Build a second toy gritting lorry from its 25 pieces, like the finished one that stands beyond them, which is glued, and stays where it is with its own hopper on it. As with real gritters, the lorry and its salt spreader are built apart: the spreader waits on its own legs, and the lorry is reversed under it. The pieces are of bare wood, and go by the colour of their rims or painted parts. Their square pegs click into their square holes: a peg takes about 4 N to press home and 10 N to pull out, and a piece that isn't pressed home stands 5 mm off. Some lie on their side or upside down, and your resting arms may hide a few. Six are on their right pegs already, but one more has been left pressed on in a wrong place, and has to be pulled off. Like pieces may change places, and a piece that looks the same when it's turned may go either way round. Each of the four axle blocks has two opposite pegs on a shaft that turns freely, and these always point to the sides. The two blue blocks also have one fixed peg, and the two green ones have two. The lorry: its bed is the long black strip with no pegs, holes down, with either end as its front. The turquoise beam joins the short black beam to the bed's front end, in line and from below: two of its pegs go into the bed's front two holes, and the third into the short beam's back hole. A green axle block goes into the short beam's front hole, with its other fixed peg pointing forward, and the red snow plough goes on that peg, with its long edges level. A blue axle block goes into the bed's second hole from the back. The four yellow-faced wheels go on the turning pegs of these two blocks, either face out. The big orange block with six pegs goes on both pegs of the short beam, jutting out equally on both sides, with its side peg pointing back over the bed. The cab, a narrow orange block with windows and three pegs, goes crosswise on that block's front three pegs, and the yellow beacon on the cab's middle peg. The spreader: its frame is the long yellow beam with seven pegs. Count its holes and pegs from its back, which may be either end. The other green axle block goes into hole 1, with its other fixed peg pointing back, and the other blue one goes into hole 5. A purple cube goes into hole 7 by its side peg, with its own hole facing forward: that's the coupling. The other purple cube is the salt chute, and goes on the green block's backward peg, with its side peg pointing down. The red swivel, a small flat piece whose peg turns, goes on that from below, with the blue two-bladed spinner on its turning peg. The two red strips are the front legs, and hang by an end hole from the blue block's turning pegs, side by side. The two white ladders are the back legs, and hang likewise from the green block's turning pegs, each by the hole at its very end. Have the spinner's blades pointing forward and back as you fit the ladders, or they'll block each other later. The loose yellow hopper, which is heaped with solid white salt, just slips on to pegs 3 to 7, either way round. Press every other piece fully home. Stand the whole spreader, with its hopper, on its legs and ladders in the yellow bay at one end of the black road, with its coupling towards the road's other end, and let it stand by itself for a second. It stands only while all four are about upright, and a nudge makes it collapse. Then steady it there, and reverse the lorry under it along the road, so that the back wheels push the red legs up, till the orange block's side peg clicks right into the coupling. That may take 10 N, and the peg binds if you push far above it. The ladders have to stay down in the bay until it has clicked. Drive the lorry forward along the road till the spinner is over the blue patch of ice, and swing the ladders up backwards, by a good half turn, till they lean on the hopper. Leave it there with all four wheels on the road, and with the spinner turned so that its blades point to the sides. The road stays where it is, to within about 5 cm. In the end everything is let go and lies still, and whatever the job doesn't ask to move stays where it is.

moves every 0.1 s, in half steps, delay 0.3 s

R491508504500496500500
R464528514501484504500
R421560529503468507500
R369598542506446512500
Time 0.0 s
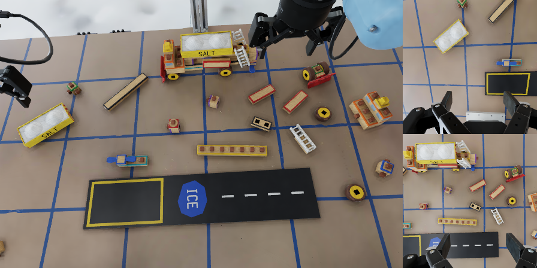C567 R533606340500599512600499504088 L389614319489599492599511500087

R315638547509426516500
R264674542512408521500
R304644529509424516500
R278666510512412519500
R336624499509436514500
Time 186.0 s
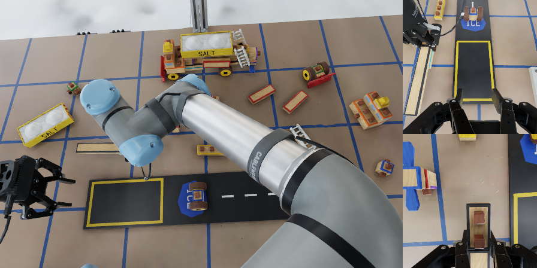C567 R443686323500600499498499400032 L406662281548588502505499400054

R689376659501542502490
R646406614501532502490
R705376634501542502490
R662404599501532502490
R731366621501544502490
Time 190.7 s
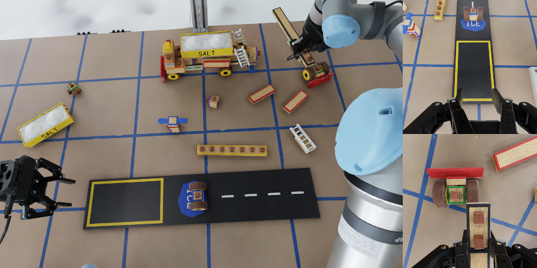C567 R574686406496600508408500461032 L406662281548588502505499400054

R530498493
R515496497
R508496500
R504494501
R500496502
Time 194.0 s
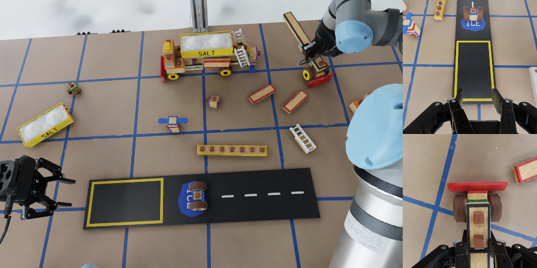C567 R584689405496600508408500461032 L406662281548588502505499400054

R499510498
R499508498
R500508498
R500506498
hold
hold
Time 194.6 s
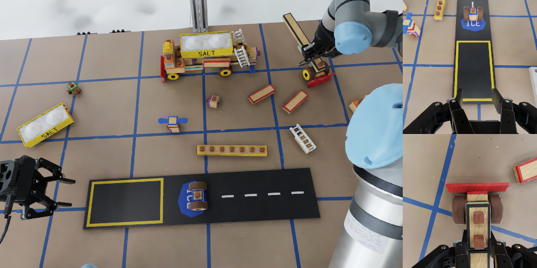C567 R584690405496600508408500461032 L406662281548588502505499400054

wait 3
R500500502
R500502502498500500490
hold
R500504502
R500504502
R500506500
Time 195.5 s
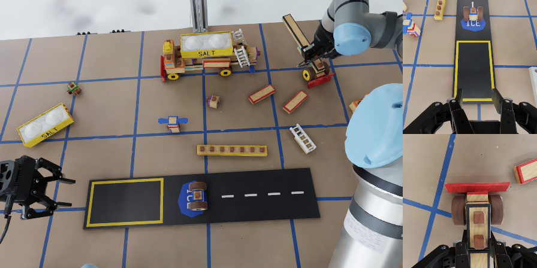C567 R584691404496600508408500461032 L406662281548588502505499400054

R500506500
R500508500
R500508502
R500508500
R500508500
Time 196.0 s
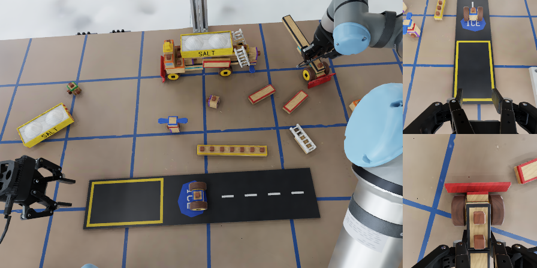C567 R584692404497600507408499461032 L406662281548588502505499400054

R500506500
hold
hold
hold
hold
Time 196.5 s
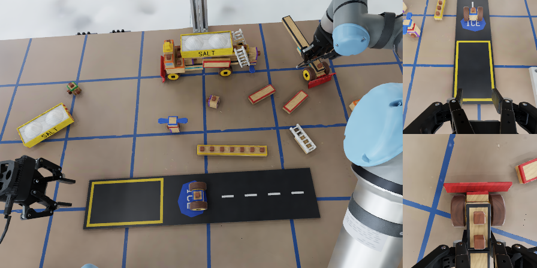C567 R584693405497600507408500461032 L406662281548588502505499400054

hold
hold
hold
hold
hold
hold
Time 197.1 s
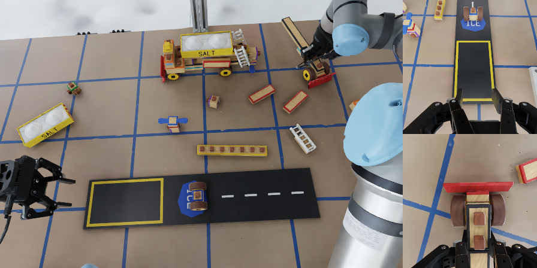C567 R584693405497600507408500461032 L406662281548588502505499400054

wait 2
R500496500
R500494500
R500488500
R500480500
R500468502
R500458502
R499450504
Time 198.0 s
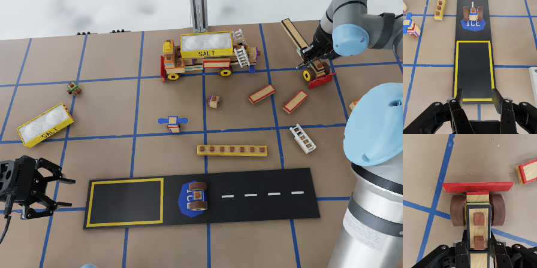C567 R584693404497600506408499461032 L406662281548588502505499400054

R499448504
R501450504
R501452504
R501460506
R501466506
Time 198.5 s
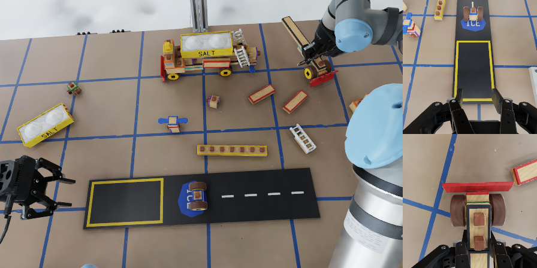C567 R584689404496600506408499462032 L406662281548588502505499400054

R501474504
R501480504
R499484504
R499486504
R499488504
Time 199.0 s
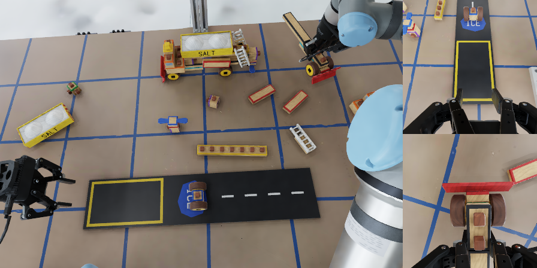C567 R584685404496600506408499462032 L406662281548588502505499400054

R499488504
R499492504
R500494502
hold
hold
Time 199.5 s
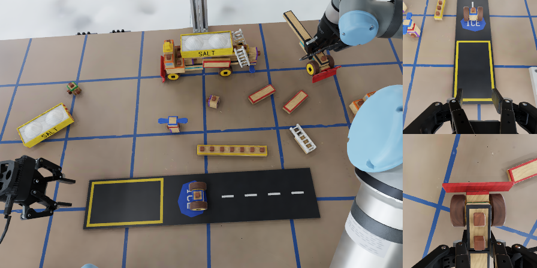C567 R584684404497600506408499462032 L406662281548588502505499400054

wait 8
L509502504
L536508512500498502500
L576514526501498504500
L623522535
L668526535
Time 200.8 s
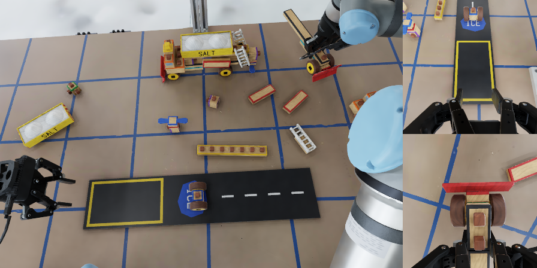C567 R584683405497600507408500462032 L406662281548588502505499400054

L705526527
L728522510
L730518492
L710514479501502496500
L666508475
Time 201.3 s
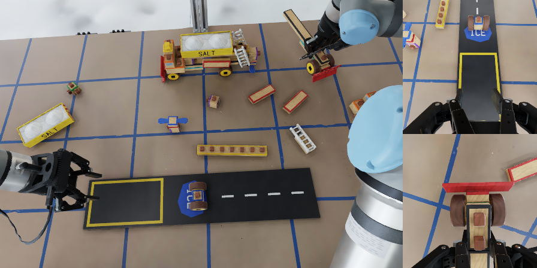C567 R584683404497600507408500462032 L425665286546589502506500400054

L612506477
L567502485
L535502490
L517500496
L509500498
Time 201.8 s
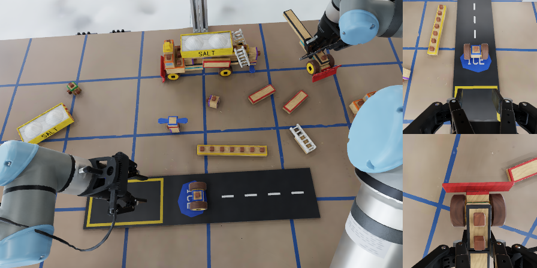C567 R584683404497600507408499462032 L452667284547588503505500400054

L504500499
hold
hold
hold
hold
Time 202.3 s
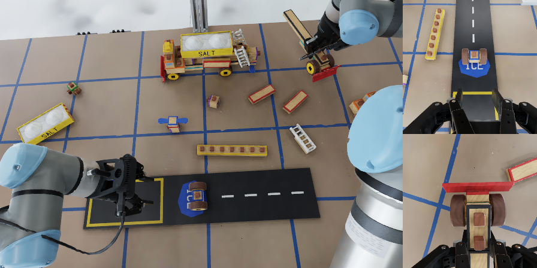C567 R584683404497600507408499461032 L456667283548588502505500400054

R496498491500498498490
R483490465499486498490
R464480426499470498490
R443466382500452498490
R427460337500438498490
R417462300500428498490
R412468278500422498490
R417476275500424498490
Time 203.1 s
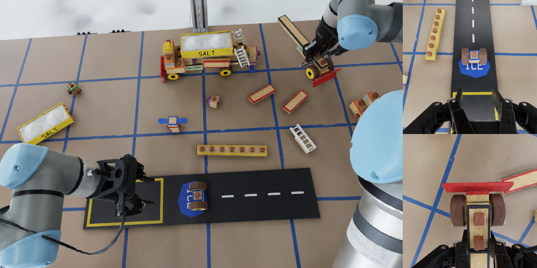C567 R581682399497600506411500455032 L456667283548588502505500400054

R429486295500432500490
R446492335500446500490
R464496389502464500490
R478496433502478500490
R489496467502490500490
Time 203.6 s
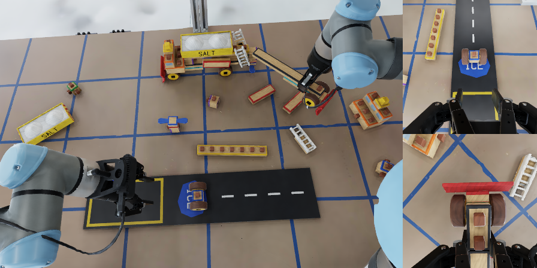C567 R568678366496600504436500423032 L456667283548588502505500400054

R493496484
R497496493
R499496498
hold
hold
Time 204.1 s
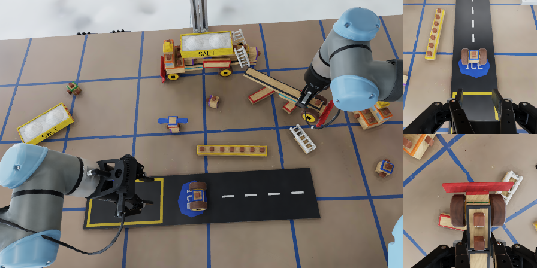C567 R565678355495600504446500416032 L456667283548588502505500400054

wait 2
R483502486500494500490
R435504444500482500490
R376510379498464500490
R320516302498444500490
R346514323499450498490
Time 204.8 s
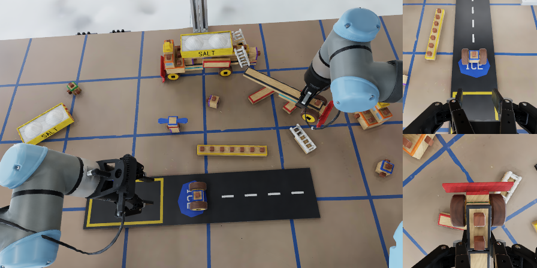C567 R565677355495600504446501416032 L456667283548588502505500400054

R332522270499440498490
R381518324500454498490
R373526279500444500490
R381534253500440500490
R408530296500450500490
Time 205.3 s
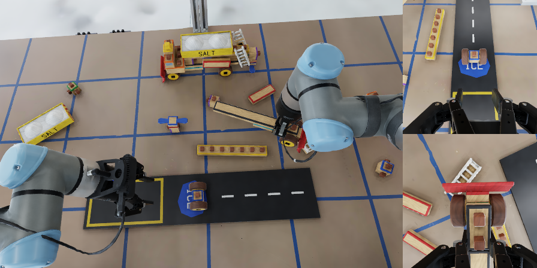C567 R542679330495600502468500405032 L456667283548588502505500400054

R422532295498452500490
R448526336499462498490
R467520384499472498490
R482512426500482498490
R491508461500490500490
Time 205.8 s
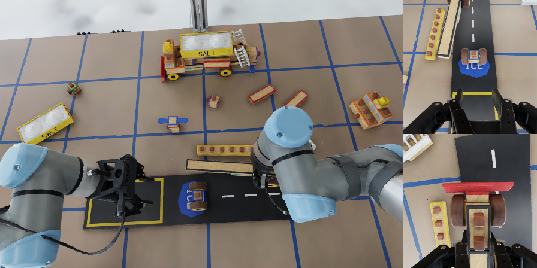C567 R525683299494600501495500400032 L456667283548588502505500400054

R496504481
R498502491
R499502496
hold
hold
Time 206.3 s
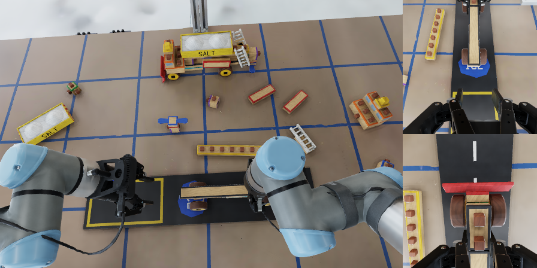C567 R522685287495600500505500400032 L456667283548588502505500400054

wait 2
R501502502
R501504502
R501506502
R500508502
R500510500
R500510500
R500508500
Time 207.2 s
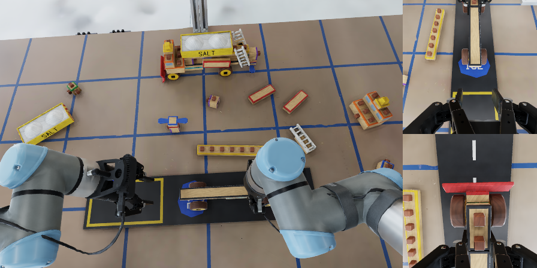C567 R522685287494600500505500400032 L456667283548588502505500400054

R500508500
R500508500
R500508498
R500508498498500501490
R500508498
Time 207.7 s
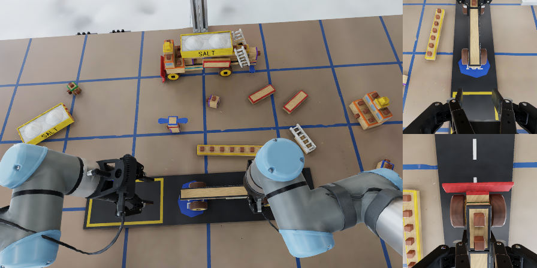C567 R522686287494600500505500400032 L456667283548588502505500400054

R500508500
R500508500
R500506500
hold
hold
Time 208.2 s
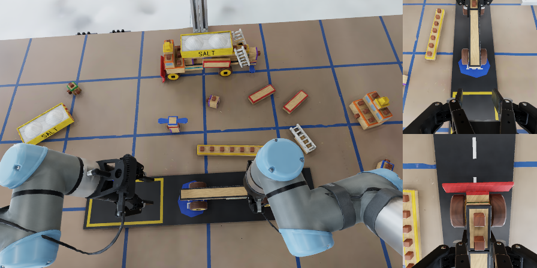C567 R522687287494600499505500400032 L456667283548588502505500400054

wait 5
R500502500
R500504500
R500506500
R500508500
R500508500
R500508500
R500508500
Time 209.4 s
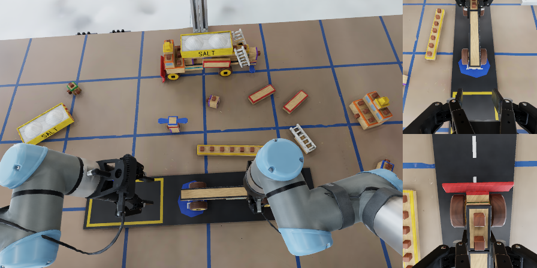C567 R522688287494600499505499400032 L456667283548588502505500400054

R500508500
R500508500
R500508500
R500508500
R500508500
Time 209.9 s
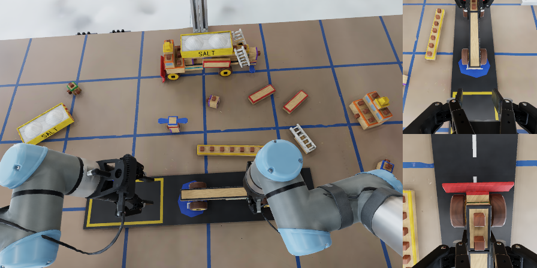C567 R522690287494600499505499400032 L456667283548588502505500400054

R500508500
R500508500
R500508500
R500508500
R500506500
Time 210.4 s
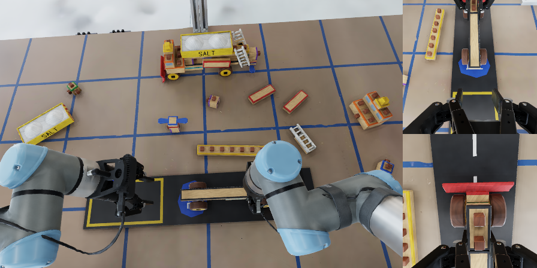C567 R522691287494600499505499400032 L456667283548588502505500400054

hold
hold
hold
hold
hold
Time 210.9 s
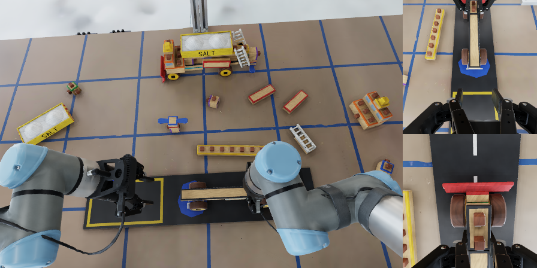C567 R522692287494600499505499400032 L456667283548588502505500400054

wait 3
R502500499500502500522
R502500499500502500522
R502496499500502500522
R500492498500500500522
R500482498500500500519
R500474500
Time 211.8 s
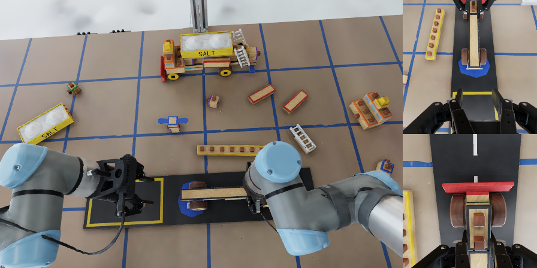C567 R522692287494600499505500400033 L456667283548588502505500400054

R500464502
R500458502
R500454502
R500450502
R498450501
